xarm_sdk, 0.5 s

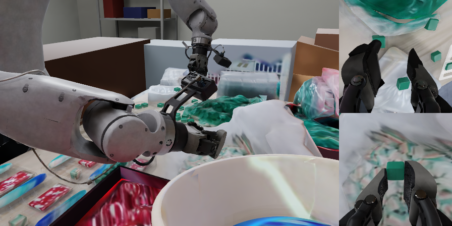R 561 -54 89, 57 75 -34, 78 -62 -5, 19. L 405 443 75, -2 -38 -92, -44 -83 35, 28. Camera 627 -610 352, -28 90 -34, 96 30 -1
right.set_servo_cartesian([560.7, -54.5, 88.5, -171.9, -70.0, 44.0])
right.set_gripper_position(131)
left.set_servo_cartesian([405.0, 443.0, 75.1, 159.3, -9.0, -24.9])
left.set_gripper_position(197)

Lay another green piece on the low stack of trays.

right.set_servo_cartesian([567.9, -53.1, 67.0, -174.3, -56.1, 36.8])
right.set_gripper_position(0)
left.set_servo_cartesian([404.4, 446.7, 46.7, 169.0, -4.8, -28.3])
left.set_gripper_position(202)
